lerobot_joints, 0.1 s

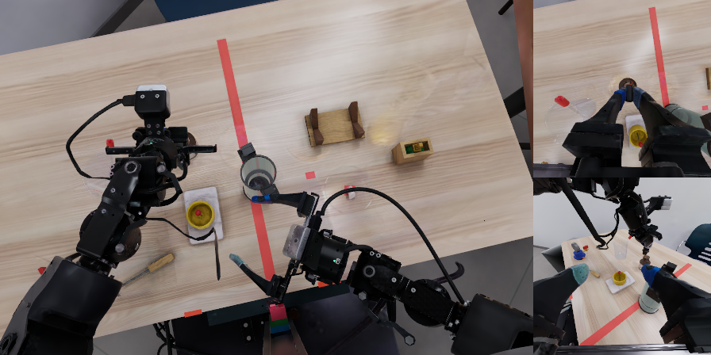R joints -8 35 -47 93 12 9 21, 207 32 172, 54 83 -13, 84 -54 0, 83. L joints -35 -30 51 77 -49 23 45, 395 121 119, 58 -11 -81, -19 -98 0, 10. Camera 148 15 779, 21 -5 -98, -21 -98 1
{"right_j1.pos": -7.6, "right_j2.pos": 34.8, "right_j3.pos": -46.8, "right_j4.pos": 93.4, "right_j5.pos": 11.9, "right_j6.pos": 8.7, "right_j7.pos": 20.6, "right_grip.pos": 89, "left_j1.pos": -35.2, "left_j2.pos": -30.4, "left_j3.pos": 51.5, "left_j4.pos": 77.3, "left_j5.pos": -48.6, "left_j6.pos": 22.5, "left_j7.pos": 44.8, "left_grip.pos": 11}

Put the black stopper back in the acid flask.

{"right_j1.pos": -7.6, "right_j2.pos": 34.8, "right_j3.pos": -46.8, "right_j4.pos": 93.4, "right_j5.pos": 11.9, "right_j6.pos": 8.7, "right_j7.pos": 20.6, "right_grip.pos": 89, "left_j1.pos": -36.9, "left_j2.pos": -28.3, "left_j3.pos": 52.0, "left_j4.pos": 73.9, "left_j5.pos": -48.1, "left_j6.pos": 21.7, "left_j7.pos": 44.3, "left_grip.pos": 0}
